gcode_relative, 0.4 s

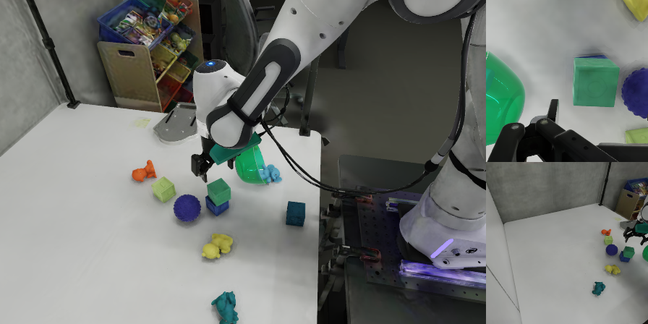R 571 -98 158, 0 0 -100, 69 73 1, 88. Camera 393 504 813, 12 -71 -70, -99 -17 0

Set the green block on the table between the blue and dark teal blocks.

G91 G1 X0.2 Y0.6 Z-30.4 A0.0 B0.2 C-0.6 S88.0
